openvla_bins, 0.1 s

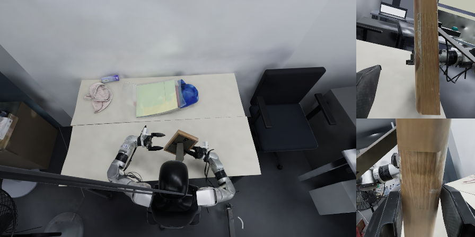R 44 167 1074, -90 -38 -24, 9 -67 74, 28. L -85 124 1049, 99 -1 -10, -7 68 -73, 80. Camera 1192, 0 -49 -87

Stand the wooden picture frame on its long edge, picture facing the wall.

128 128 128 128 128 128 0 128 128 128 128 128 128 253
